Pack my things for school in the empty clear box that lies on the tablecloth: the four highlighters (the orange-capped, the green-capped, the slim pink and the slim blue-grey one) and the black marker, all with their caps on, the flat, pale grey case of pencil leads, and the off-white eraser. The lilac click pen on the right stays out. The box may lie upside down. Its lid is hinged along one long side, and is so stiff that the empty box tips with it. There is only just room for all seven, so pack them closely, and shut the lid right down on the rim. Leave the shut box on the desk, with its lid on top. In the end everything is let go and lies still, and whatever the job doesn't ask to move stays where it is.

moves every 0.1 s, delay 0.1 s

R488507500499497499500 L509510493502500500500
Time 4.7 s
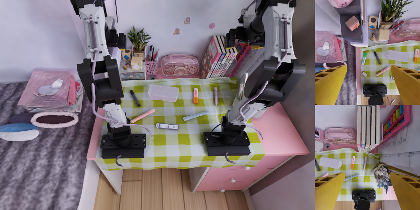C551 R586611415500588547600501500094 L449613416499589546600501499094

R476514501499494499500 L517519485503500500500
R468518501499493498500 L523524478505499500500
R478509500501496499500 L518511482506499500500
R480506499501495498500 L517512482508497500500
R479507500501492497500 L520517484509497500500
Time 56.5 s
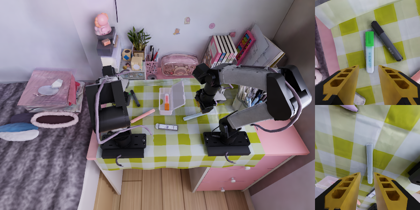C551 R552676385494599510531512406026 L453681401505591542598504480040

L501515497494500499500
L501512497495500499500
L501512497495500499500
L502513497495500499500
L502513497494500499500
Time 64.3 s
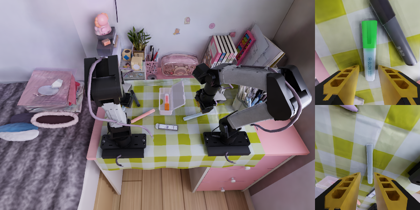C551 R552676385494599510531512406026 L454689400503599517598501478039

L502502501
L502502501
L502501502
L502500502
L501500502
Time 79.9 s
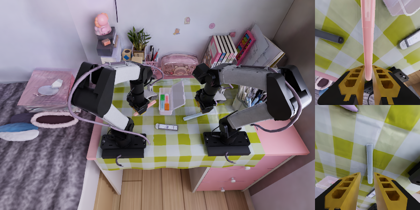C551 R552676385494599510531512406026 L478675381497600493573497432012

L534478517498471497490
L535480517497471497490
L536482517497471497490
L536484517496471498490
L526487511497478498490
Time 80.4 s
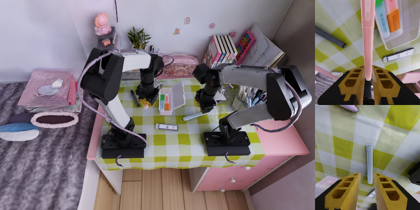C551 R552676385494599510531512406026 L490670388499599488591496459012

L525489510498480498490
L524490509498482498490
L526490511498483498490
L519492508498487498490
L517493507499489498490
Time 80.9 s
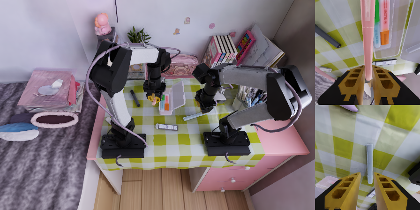C551 R552676385494599510531512406026 L497668391501599485598496479012

L516495506499490498490
L517495507499491498490
L516495507499491497490
L516495507499491497490
L516495507499492497490
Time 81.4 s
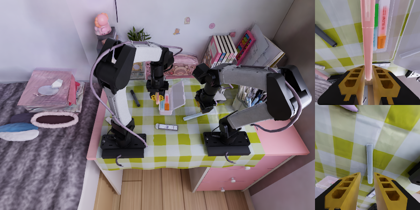C551 R552676385494599510531512406026 L500669392502598483599496490012

L516495508500493497490
L514495506500495497490
L512494505501497497490
L510494505501498497490
L510494505501499497490
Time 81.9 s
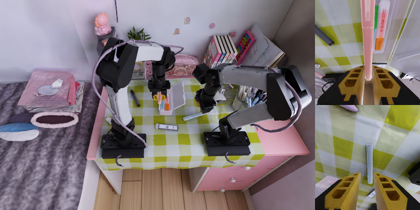C551 R552676385494599510531512406026 L502669392503598481600496496012

L509494505
L509494506501499497490
L507496504
L504498502
L502499500
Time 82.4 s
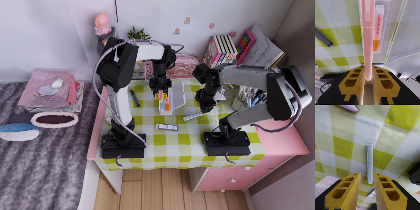C551 R552676385494599510531512406026 L504668394506598482600494497012

hold
hold
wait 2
L500508500498500502490
L500515500496501504490
L500518500495501504490
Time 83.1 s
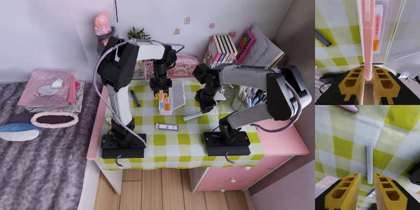C551 R552676385494599510531512406026 L504669393504598480600495497012

L499512500497500503490
L500509502499500502490
L500508502499500501490
L500510502498500502490
L499510501
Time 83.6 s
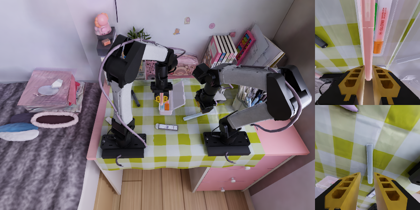C551 R552676385494599510531512406026 L504674393500597475600499497012

L500510501499500502490
L499510501498500502490
L499509500
L499505501
L500502502
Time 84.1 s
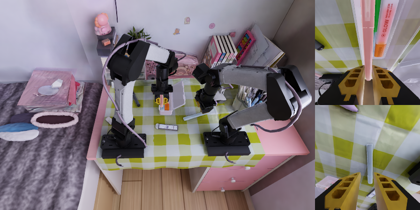C551 R552676385494599510531512406026 L504677393498596472600501497012

L500501502
hold
hold
hold
hold
hold
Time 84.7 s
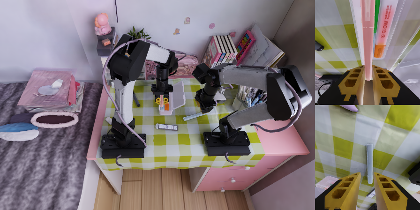C551 R552676385494599510531512406026 L504677393499596472600500497012

hold
L499500500500500500514
L499500500500500500506
hold
hold
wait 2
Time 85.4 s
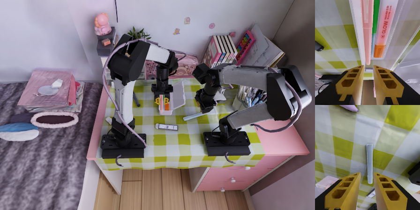C551 R552676385494599510531512406026 L504677393499596472600500497018

hold
L499488500504500498500
L499475500508500495500
L487470504511498495500
L474470507513496497500
L463484506514491501500
L458496505516489504500
L459503505518487505500
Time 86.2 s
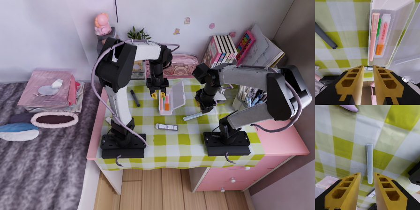C551 R552676385494599510531512406026 L497669397506599490600495504018

L459504506519485505500
L459506505519484506500
L459508505519483506500
L470506501513487505500
L471506500511488505500
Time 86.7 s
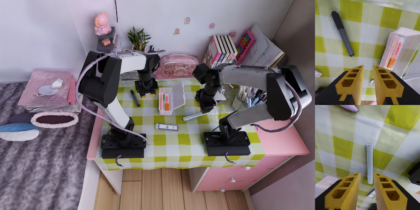C551 R552676385494599510531512406026 L485671401502598517598494520018

L473507502511489504500
L472508501512488504500
L479506498508491504500
L482506497506492504500
L484507498507493503500
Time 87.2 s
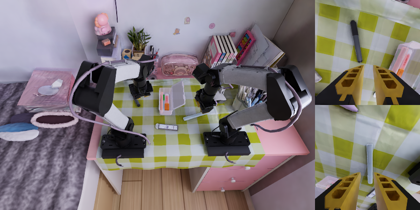C551 R552676385494599510531512406026 L479674403497595530595493529018

L484508498507493502500
L485507497506493502500
L485507497505493503500
L486507497506493503500
L486507497505493502500
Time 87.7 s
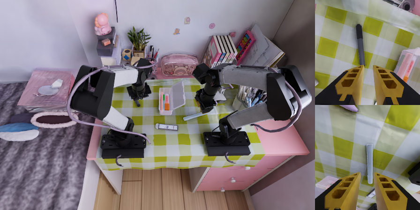C551 R552676385494599510531512406026 L476676404495592538594492534018

L488505496503494502500
L490503496502496502500
L492502496502497502500
L493502496501497501500
L493502496
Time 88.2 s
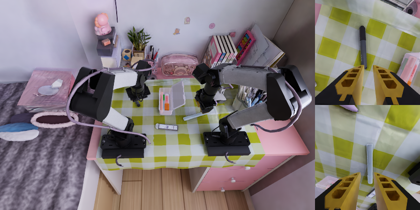C551 R552676385494599510531512406026 L474677404493591540593492536018

L494502496
L495501497
L496501498
L498500499
hold
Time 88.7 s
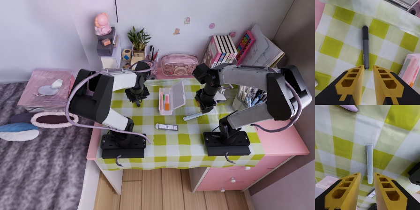C551 R552676385494599510531512406026 L473677404491591540592492539018

hold
hold
L498509501497500501519
L497517502495500502519
L497522502493500503510
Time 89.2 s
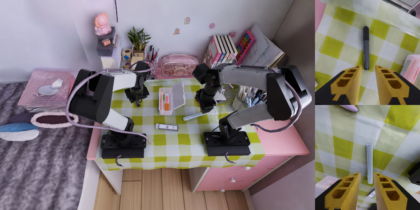C551 R552676385494599510531512406026 L472678405491591540591492540035

L497520498493501503500
L498517499494501502500
L499515499495501502500
L499515499495502502500
L500514498495502502500
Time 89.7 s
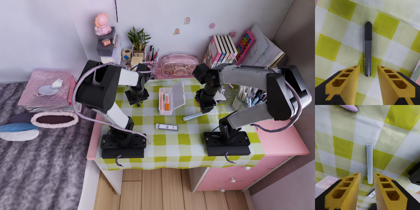C551 R552676385494599510531512406026 L472684405488593535591496542036

L499514498495502502500
L499514498495502502500
L499513498495502502500
L500510498496502502500
L500507498497503501500
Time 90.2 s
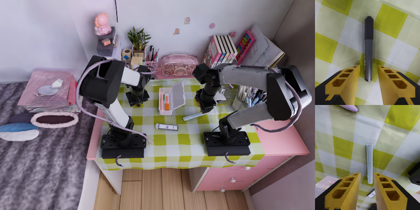C551 R552676385494599510531512406026 L471688405487594532591499542036

L500505499498503501500
L500505498497503501500
L500505498497502501500
L500504498497502501500
L501503499
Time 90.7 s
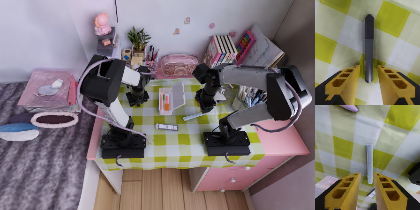C551 R552676385494599510531512406026 L471689405486594531591500541036

hold
hold
hold
hold
L501500501500500500464
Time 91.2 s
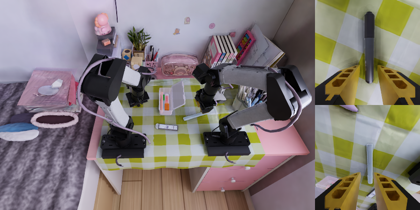C551 R552676385494599510531512406026 L471689405486594530592500540036

L501500501500500500464
L501498500500500500485
L501498500500500500485
L501498500500500499485
L509486498499502499490
L516473496498503499490
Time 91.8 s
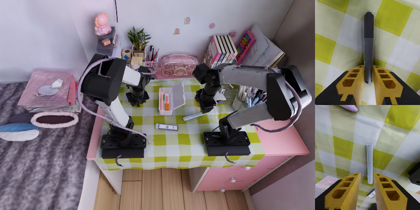C551 R552676385494599510531512406026 L471689404486595529592502540016

L534462496497508496490
L551454501498513492490
L556456504499513489490
L552463501498512489490
L547471497496510491490
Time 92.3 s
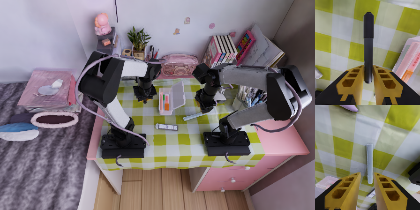C551 R552676385494599510531512406026 L485675401493598520597503523016

L547475494494510492490
L548478493493510492490
L545479493494510492490
L534483495496507493490
L530487495496506494490
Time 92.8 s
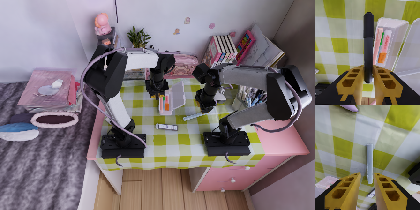C551 R552676385494599510531512406026 L500668398501599511600498508016

L527489495496505495490
L527490495497505495490
L524490495497505495490
L521491495498504496490
L519491496498504496490
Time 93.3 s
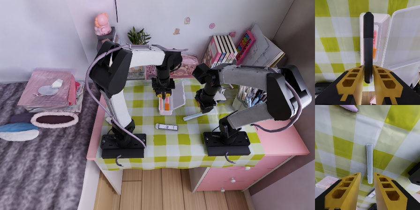C551 R552676385494599510531512406026 L507667397504600506600496502016

L518492496498504497490
L517492497499503497490
L517492496499504497490
L515492496499503497490
L512492497499502497490
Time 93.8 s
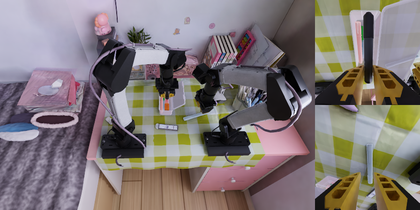C551 R552676385494599510531512406026 L511666396505600504600495498016

L510493498500502497490
L509493498500502497490
L508493498
L508493498
L508493499
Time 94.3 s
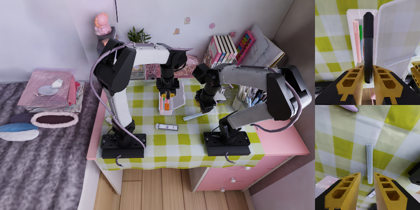C551 R552676385494599510531512406026 L512666396506600503600494498016

L506494499
L504496499
L501498499
hold
hold
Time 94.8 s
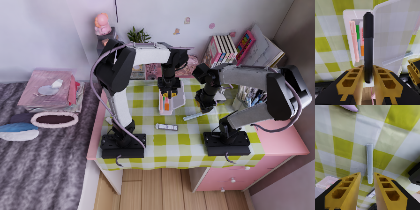C551 R552676385494599510531512406026 L514665396508600503600492497016

hold
R499509499499499499508 L500506500499500502490
R499517499498498498508 L499512500498499503490
R500523497496498497505 L499516500497499505490
R502520493496498497500 L498516500498499505490
R502516494496498497500 L498515500498499504490
R502514495495498497500 L498513500498499503490
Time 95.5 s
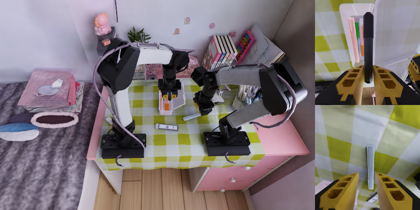C551 R552681386495599509531510405033 L514668395505600500600495496016

R502515495495498496500 L498514501498499504490
R501514495495498496500 L498514501498499504490
R501513495495498497500 L498514501498499503490
R501512495495498497500 L499513502499499503490
R501511496496498497500 L499512502499499503490
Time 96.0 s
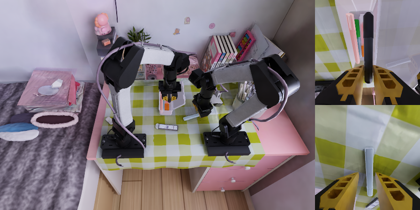C551 R552686385498600502531503405033 L513671395501600496600499496016

R501508497498498498500 L499510501
R500505497 L499508502
R500503497 L499506502
R501503496 L499506502
R501503496 L499506502
R501503496 L499506502
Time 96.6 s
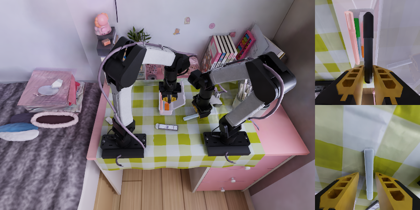C551 R552687385499600501532501405033 L514673395501600496600499496016

R501503497 L498505501
R501502498 L497504500
R501502499 L497503500
L498502499
L498502499
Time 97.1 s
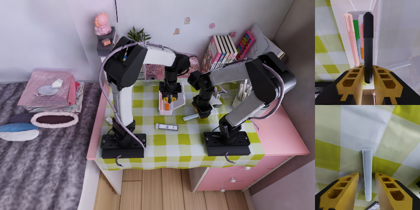C551 R552688385500600501533501406033 L514673395500600496600500496016

L498502499
L498502498
L498501498
L498501498
L499500499
hold
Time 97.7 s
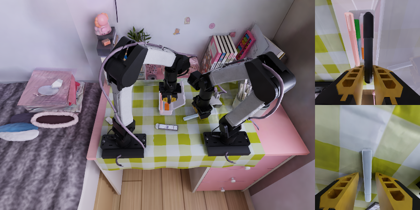C551 R552688385500600501533501406033 L513674395499600496600501497016

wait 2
R500500500500500500466 L500500500500500500514
R500500500500500500466 L500500500500500500506
R499500500500500500488
R500500500499500500488
R500500500500501500488
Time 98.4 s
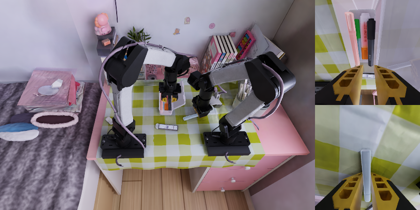C551 R552688385500600500533500406012 L513674395499600496600501497022

hold
hold
L499488500502500497500
L497475500505500495500
L484474497506503495500
L470476494506505496500
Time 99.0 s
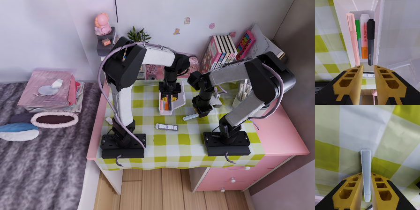C551 R552688385500600500533500406012 L513670395502600499600498496022

L461484491504508499500
R499487501500498500490 L456491492504511501500
R498474501501495500490 L456494493505514501500
R495462505503492500490 L455496492505517501500
R490468513507493503490 L469495495504514501500
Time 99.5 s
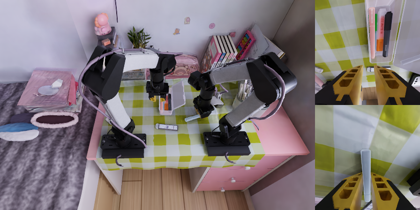C551 R553683382503600497535496407012 L496668390503600503599498487022

R489469514508490502490 L470497494504515501500
R491467510507486500490 L465499494504515501500
R489460512508483500490 L457500492505516502500
R490468513508487502490 L471497495504514501500
R489470513507486501490 L471499493504516502500
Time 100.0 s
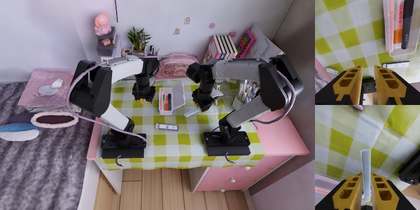C551 R550673385503600504548502412012 L482668388502600507597500474022

R487468512506485500490 L466501492504516502500
R483463515508482500490 L458502490505517502500
R487472513507487500490 L471500493504516501500
R486475513506486499490 L472501492503518502500
R483475513505485498490 L468503491503518502500
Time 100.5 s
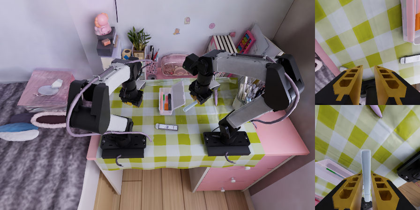C551 R546663387503600509562505422012 L469670385501599512593504463022

R477470517506483499490 L462504489503519501500
R483477513505487500490 L476502491503518500500
R482481514505486499490 L478503491503521500500
R478483515505485498490 L475504491503521499500
R472481519506483499490 L467506489504522500500
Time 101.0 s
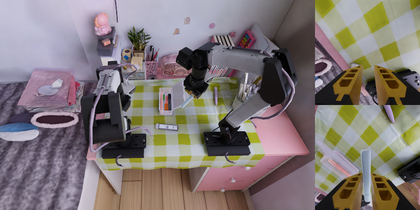C551 R539657391503599514575506434012 L453672381499599514588507454022

R480484515506487499490 L480504493504521499500
R479487516506486499490 L481506496505523500500
R474489518506484499490 L476509498507522500500
R467490522507482499490 L469513495506522500500
R476491517506486500490 L482509497505520499500
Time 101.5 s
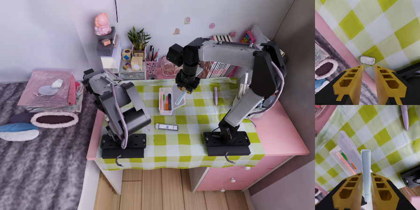C551 R529655397503598518586507449012 L439676377500599517581510442022

R474495518506485500490 L496503501504517499500
R468498521507482499490 L503499505505512499500
R468498521507482499490 L503498505504507498500
R470503519507481498490 L502498505504505498500
R471504519507482499490 L502498504504503498500
